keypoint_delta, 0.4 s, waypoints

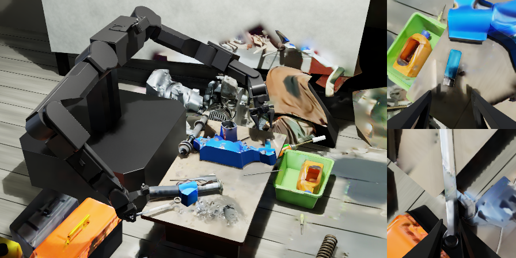R -221 1196 1184, 31 94 13, 37 1 -93, 22. L 315 1139 1683, 19 86 -47, -98 13 -15, 52. Camera 1215, 0 56 83, 100 0 0

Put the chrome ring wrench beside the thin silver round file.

R553435525518496480502495522 L501500501495500497504499499
